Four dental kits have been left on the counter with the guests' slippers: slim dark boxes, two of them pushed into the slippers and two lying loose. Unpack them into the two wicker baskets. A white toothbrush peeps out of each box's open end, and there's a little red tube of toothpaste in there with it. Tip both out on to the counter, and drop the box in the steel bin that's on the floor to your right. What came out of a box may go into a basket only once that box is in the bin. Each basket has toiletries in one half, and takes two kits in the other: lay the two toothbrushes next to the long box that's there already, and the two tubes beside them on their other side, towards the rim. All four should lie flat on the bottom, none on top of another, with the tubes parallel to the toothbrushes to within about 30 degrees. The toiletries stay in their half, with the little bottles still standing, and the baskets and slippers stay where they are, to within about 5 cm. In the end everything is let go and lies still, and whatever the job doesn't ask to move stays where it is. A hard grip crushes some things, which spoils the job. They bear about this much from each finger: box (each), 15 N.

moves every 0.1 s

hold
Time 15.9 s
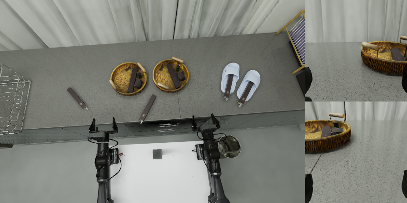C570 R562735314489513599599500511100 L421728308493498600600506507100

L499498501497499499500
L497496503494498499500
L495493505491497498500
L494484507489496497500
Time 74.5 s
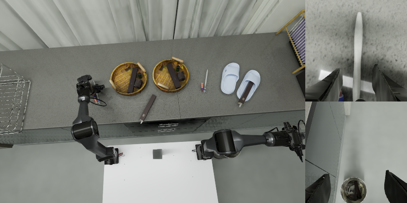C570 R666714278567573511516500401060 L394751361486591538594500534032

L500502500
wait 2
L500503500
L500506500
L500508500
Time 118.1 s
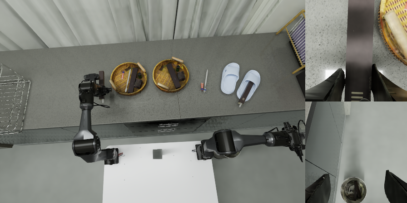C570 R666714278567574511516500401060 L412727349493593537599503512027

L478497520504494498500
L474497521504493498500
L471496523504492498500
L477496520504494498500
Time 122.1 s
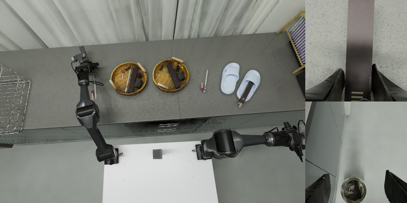C570 R666714278567574511516500401060 L379741405474572564593502536027

L497427533513502502500
L501440519511502502500
L503454509510502501500
L503465504509501501500
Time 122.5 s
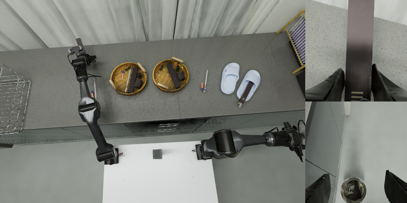C570 R666714278567574511516500401060 L377733411473570566593502536027

L503468504509501501500
L503467504509501501500
L503466504509501501500
L503468504509501501500
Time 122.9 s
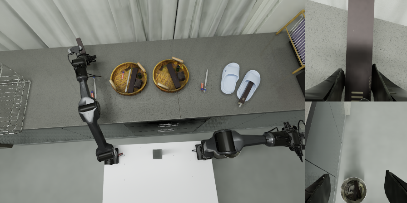C570 R666714278567574511516500401060 L378731411474569567593501536027

L502472503507501501500
L501481503505501501500
L501492501
hold
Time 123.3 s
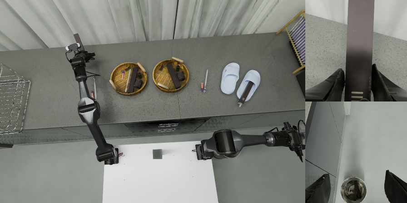C570 R666714278567574511516500401060 L378725412473565571594500535027

L500503500
L500504500
L500505500
L500504500
L500504500
L500504500
L500504500
L500503500
L500503500
L500503500
L500503500
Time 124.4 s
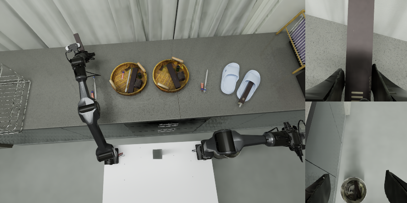C570 R666714278567574511516500401060 L378725412474565572594500535027

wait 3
R500500503
R501502513500497501500
R500504528500493502500
R500506544500489503500
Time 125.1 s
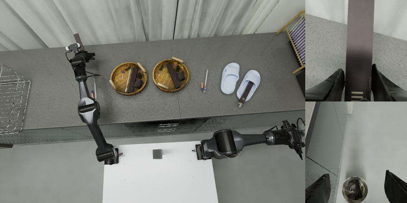C570 R666715283565574514520500402060 L378725412474565571594500535027

R497508560499485504500
R492510573499482505500
R484512584498479506500
R475514592498477506500
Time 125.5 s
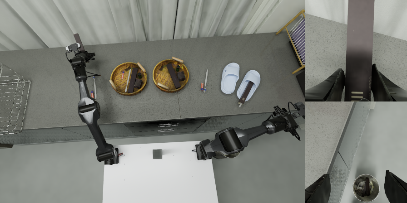C570 R663719307557578526541500409060 L378725412474565571594500535027

R465516597497476507500
R454517599497474507500
R443517599496473506500
R431518595495473506500
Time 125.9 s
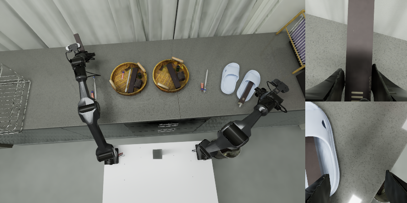C570 R646726340541583538567501426060 L378725412474565571594500535027

R422518589494473505500
R414517580493474505500
R410516569493475504500
R408515558494476503500
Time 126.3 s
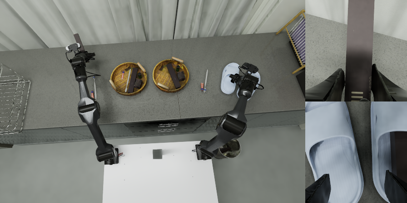C570 R618734367523588542586501449060 L378725412474565571594500535027

R410514546494478502500
R415512535494480501500
R424509525494483501500
R436505517495486500500
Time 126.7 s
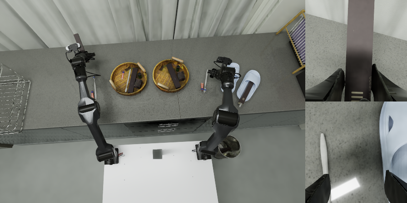C570 R590740380512590541596501471060 L378725412474565571594500535027

R451502509496490500500
R469499503498493499500
R485496498498497499500
R495494495
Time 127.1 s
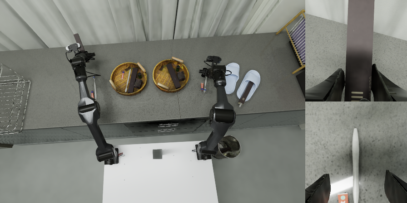C570 R580742382508591540598501478060 L378725412474565571594500535027

R499493495
R499492494
R499492494
R499492494
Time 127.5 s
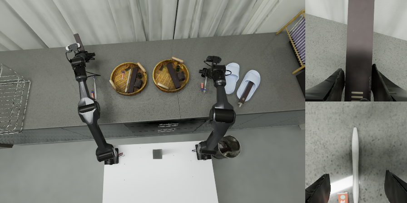C570 R580742382508592539598500478060 L378725412474565571594500535027

R499493495
R499493497
R499494499
R500497500
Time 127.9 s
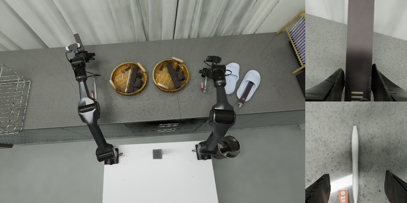C570 R580740381509592539598500478060 L378725412474565571594500535027

hold
hold
hold
R500503500500500500472
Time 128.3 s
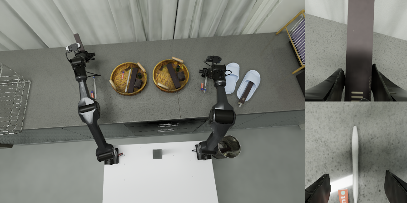C570 R580740381509592539598500478054 L378725412474565571594500535027

R500506500500500500472
R500509500500500500484
R500511501
R499511502
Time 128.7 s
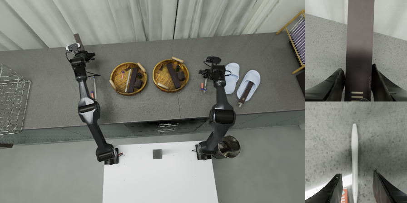C570 R580742381509592538598500478033 L378725412474565571594500535027

R499509503
R499510503
R500512503
R500514502
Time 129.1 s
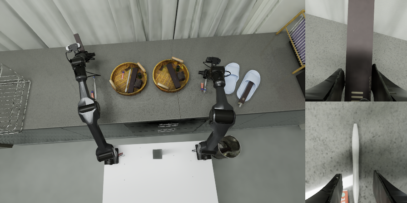C570 R579743381509592539598500478033 L378725412474565571594500535027

R500515502
R500516503
R500513503
R499514503
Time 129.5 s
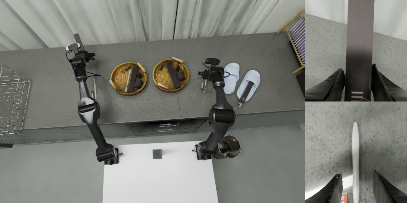C570 R579745381509592539598500478033 L378725412474565571594500535027

R499514502
R499516502
R500517502
R500517502500501500500
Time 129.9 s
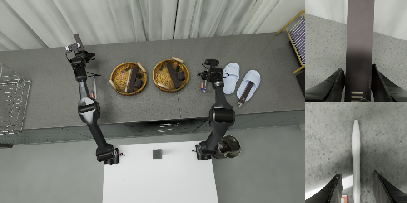C570 R579748381509592539597500478033 L378725412474565571594500535027

R500513502
R500513502
R500514502
R500516502
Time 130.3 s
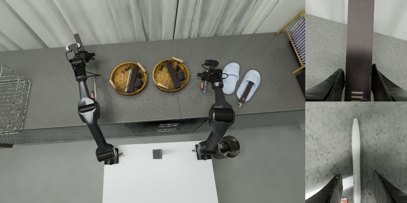C570 R579750381510591539597500477033 L378725412474565571594500535027

R500516502
R500516502
R500513502
R499513502
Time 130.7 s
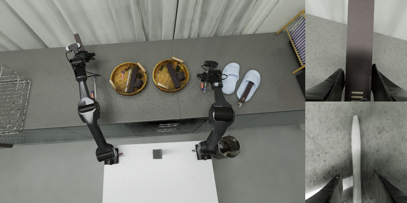C570 R579753381510591539597500477033 L378725412474565571594500535027

R499514501
R500516501
R500517501
R500516502
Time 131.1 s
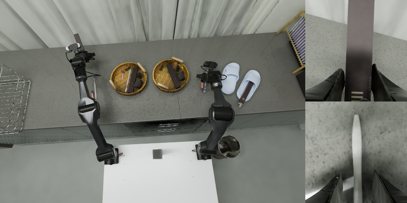C570 R579754382510591540597500477033 L378725412474565571594500535027

R500516500
R500500500500500500500
R500500500
R500502500
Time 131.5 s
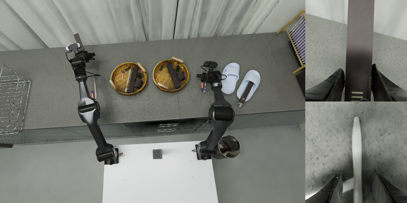C570 R579754382510591541597500477033 L378725412474565571594500535027

R500502500
R500502500
R500503500
R500503500
R500503500500500500473
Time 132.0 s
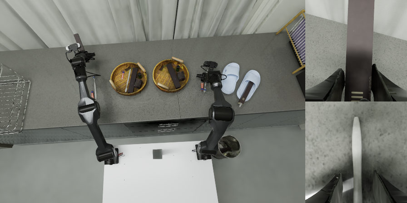C570 R579754382510591541597500477027 L378725412474565571594500535027

R500503500500500500473
R500502500500500500485
R500502500
R500502500
hold
R500485500
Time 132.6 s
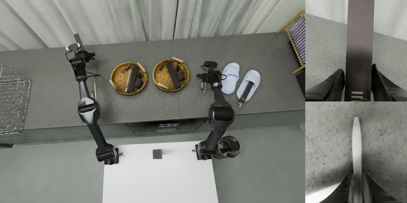C570 R579754382510591541597500477010 L378725412474565571594500535027

R500468499
R498448498
R496433497
R481437498501495500491
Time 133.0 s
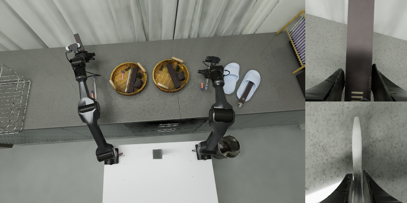C570 R579740383511591541597499476009 L378725412474565571594500535027

R467448498501491501491
R456468499501489501492
R452482500501488501492
R466490500501492501492
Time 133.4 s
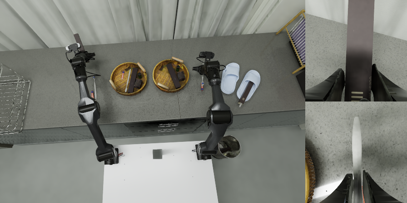C570 R566732383506590542599499488009 L378725412474565571594500535027

R466492501502492501492
R464492501502491501492
R471492501502493501492
R467492502503492501492
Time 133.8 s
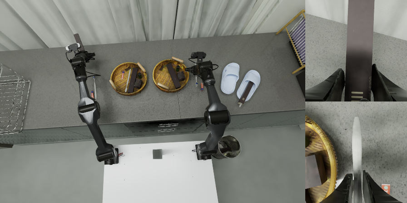C570 R556731383502590543600500496009 L378725412474565571594500535027

R463492504503491501492
R470492504503493501492
R466493505503492501492
R463494505503491501492
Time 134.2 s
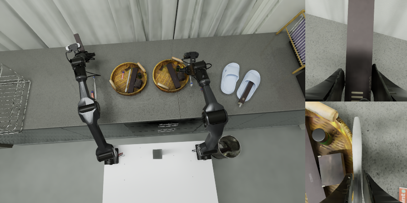C570 R546731384498590544600500505009 L378725412474565571594500535027

R471495505502492500492
R467494505502491500492
R463494505503490500492
R471494503502493500492
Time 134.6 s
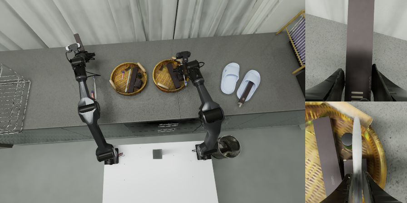C570 R535731385493589545599500514009 L378725412474565571594500535027

R468494502502492501492
R464493503502491501492
R473493502502492500492
R472497501501492500492
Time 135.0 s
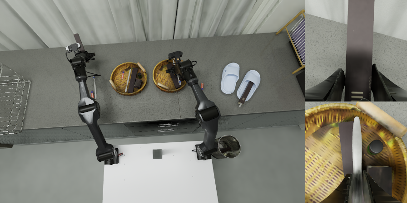C570 R525731386489588546597500523009 L378725412474565571594500535027

R472499500501493500492
R474499501500493500492
R481497500500495500492
R488500499500496500492
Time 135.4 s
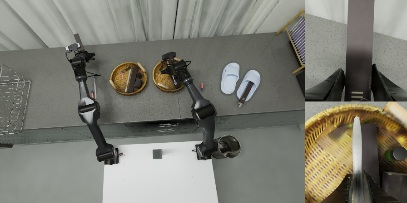C570 R517734386487589544596500529009 L378725412474565571594500535027

R494502499499498500492
R496503499
R496504499499499500492
R496502499
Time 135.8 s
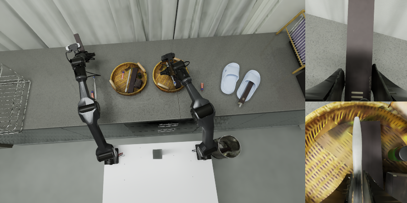C570 R517737386488590542596499529009 L378725412474565571594500535027

R496502500499499500492
R496502500
R496502500499499500492
R497497499
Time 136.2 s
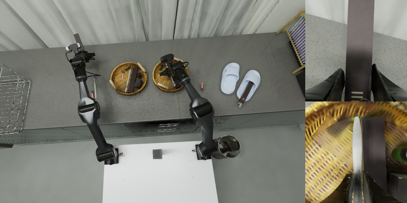C570 R516740386489591540595499530009 L378725412474565571594500535027

R498493499
R498491499
R498490499
R498491498
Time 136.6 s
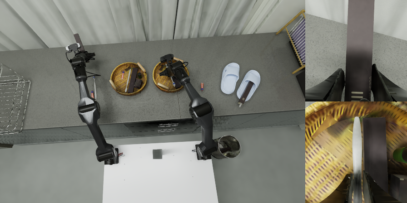C570 R516741386489591540595499530009 L378725412474565571594500535027

R499491498
R499492498
R499492499
R499493499
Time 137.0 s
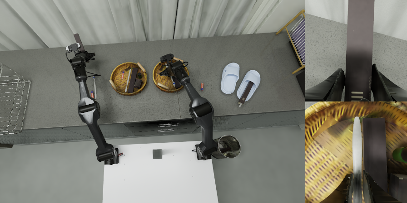C570 R516739386489591540595499530009 L378725412474565571594500535027

R499495499
R500498499
hold
hold
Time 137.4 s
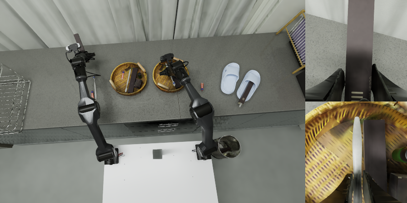C570 R516738386488591540595499530009 L378725412474565571594500535027

hold
hold
hold
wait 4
R497511502
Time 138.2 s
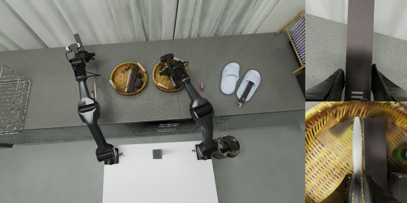C570 R516739386488591540595499530009 L378725412474565571594500535027

R495520504501499500492
R495524505
R496519505
R498518504
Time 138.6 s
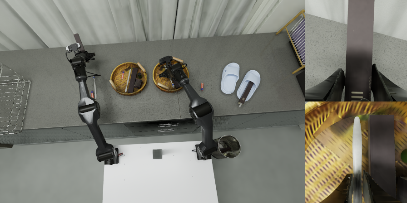C570 R514744386487591540595499532009 L378725412474565571594500535027

R499517503
R499517503
R500516504
R500514504
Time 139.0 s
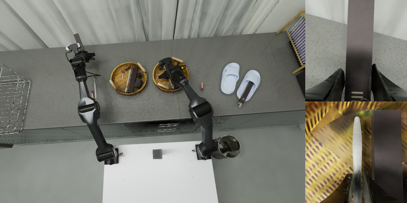C570 R514748386487591540595499532009 L378725412474565571594500535027

R500513504
R500513503
R500513503
R501510503
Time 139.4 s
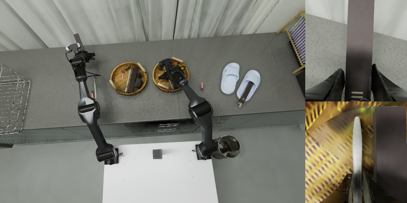C570 R514751386487591540595500532009 L378725412474565571594500535027

R501508503
R501505503
R501504503
R501504502
R501504502
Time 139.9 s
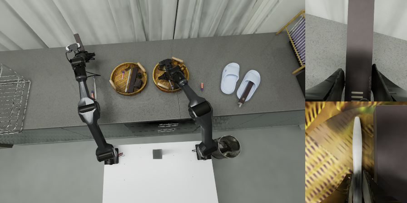C570 R514752386487591540595500532009 L378725412474565571594500535027

R501504502
R501503502
hold
hold
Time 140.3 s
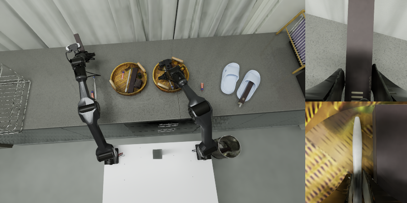C570 R514753387488591540595499531009 L378725412474565571594500535027

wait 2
R500499500500499501514
R500499500500499501508
R500499500500499500505
R500500499
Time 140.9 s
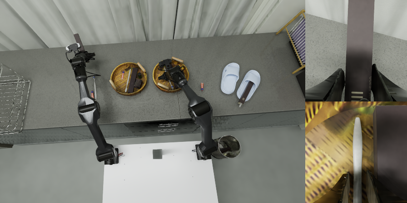C570 R514753387487590541595499532017 L378725412474565571594500535027

hold
hold
hold
R501483498
